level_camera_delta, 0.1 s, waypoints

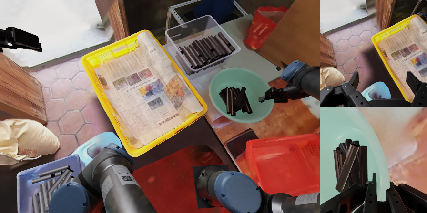R 533 682 323, -47 88 9, 86 48 -16, 11. L -338 311 281, -4 87 49, 100 2 5, 87. Camera 752, 3 92 38, 100 -3 0

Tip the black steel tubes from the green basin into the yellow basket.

R504492501501500505489
